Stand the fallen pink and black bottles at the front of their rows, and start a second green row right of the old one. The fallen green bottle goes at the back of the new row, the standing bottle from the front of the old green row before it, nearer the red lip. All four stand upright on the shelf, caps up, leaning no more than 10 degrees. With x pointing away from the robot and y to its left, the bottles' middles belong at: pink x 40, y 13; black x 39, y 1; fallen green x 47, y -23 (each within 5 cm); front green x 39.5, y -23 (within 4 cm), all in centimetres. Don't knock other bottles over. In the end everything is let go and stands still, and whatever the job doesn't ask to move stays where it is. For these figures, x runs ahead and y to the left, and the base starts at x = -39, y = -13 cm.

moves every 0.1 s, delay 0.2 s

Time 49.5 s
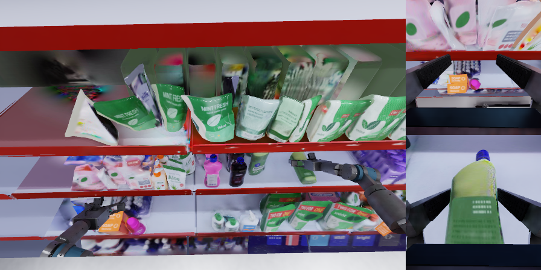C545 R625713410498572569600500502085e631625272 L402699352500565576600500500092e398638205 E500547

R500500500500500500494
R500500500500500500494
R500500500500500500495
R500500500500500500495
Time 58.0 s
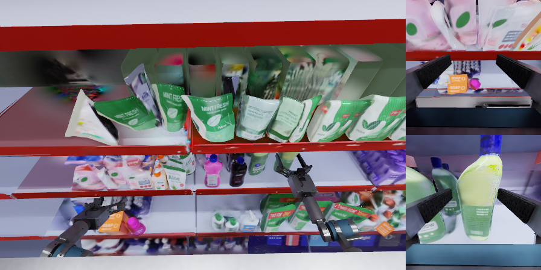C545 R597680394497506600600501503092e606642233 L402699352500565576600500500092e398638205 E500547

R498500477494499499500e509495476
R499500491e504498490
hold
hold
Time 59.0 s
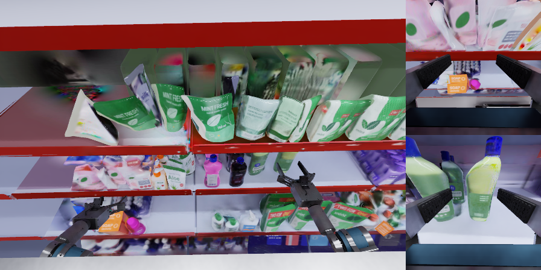C545 R585684385489517598599500511092e611641224 L402699353500565576600500500092e398638205 E500547

R474506499499495499500e502501508
R496501500
hold
hold
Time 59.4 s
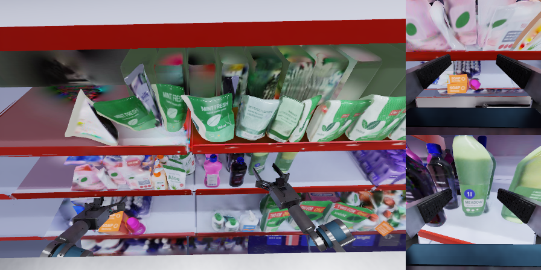C545 R567688385478520595597499523092e612641230 L402699352500565576600500500092e398638205 E500547

hold
R496501515e500501516
R488500545e493502546
R487496551500499501500e491500550
R492493527e495499525
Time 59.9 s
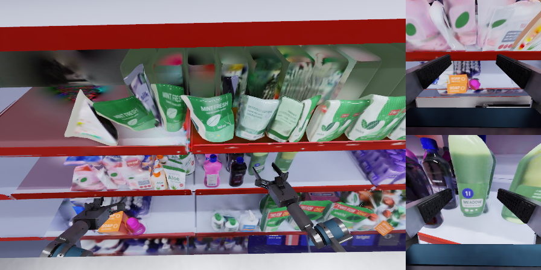C545 R566690393478521595597499522092e611642235 L402699353500565576600500500092e398638205 E500547

R499498506
hold
hold
hold
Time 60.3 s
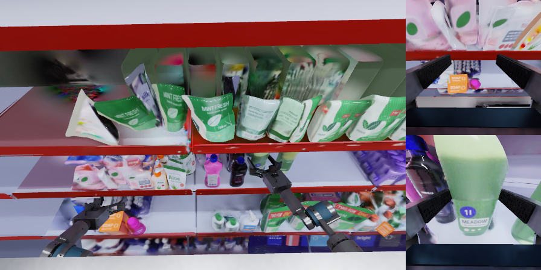C545 R563687400477520595597499524092e609642245 L402699352500565576600500500092e398638205 E500547

R500500500500500500493
R500500500500500500493
R500500500500500500486
R500500500500500500486
R500500500500500500486
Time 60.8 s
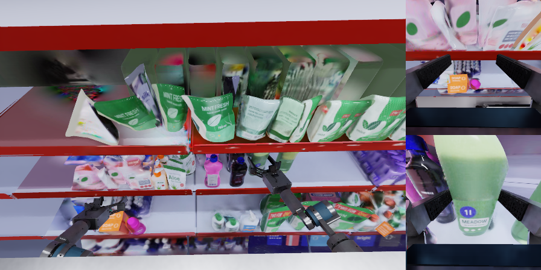C545 R563687400477520595597499524084e610642245 L402699352500565576600500500092e398638205 E500547

R500500500500500500486
R500500500500500500486
R500500500500500500493
R500500500500500500493
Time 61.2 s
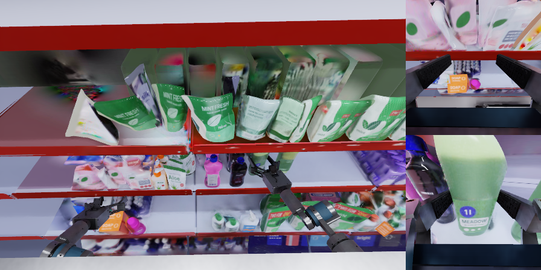C545 R563687400477520595597499524078e610642245 L402699352500565576600500500092e398638205 E500547

R501494498500500500493
R501489496
R501487496
R501487497
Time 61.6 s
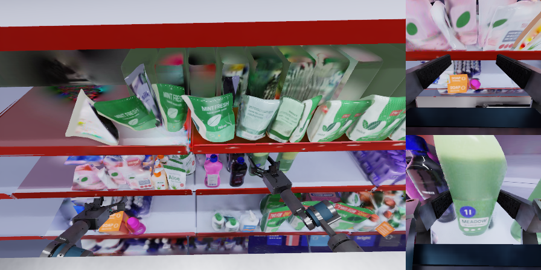C545 R563687398477521595597499524078e611641244 L402699352500565576600500500092e398638205 E500547

R500493499
R499498500
hold
hold
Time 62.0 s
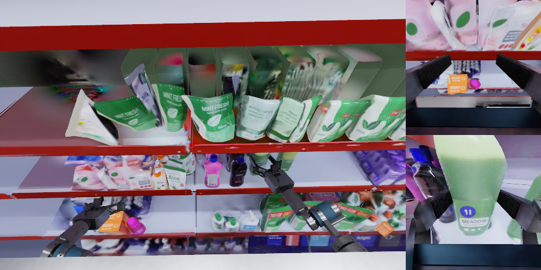C545 R564684398477521595597499524078e612641240 L402699352500565576600500500092e398638205 E500547

R508499491500502501490e499501488
R527500472500506501490e498501463
R545501457501508500490e498499446
R540502463500507500490e500496456
R518502484500503499490e500498481
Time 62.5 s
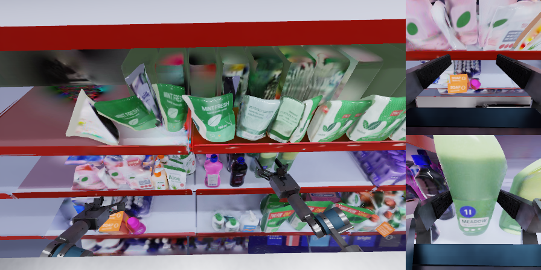C545 R572683390482520596598500518078e612641233 L402699352500565576600500500092e398638205 E500547

R503501497
hold
hold
hold
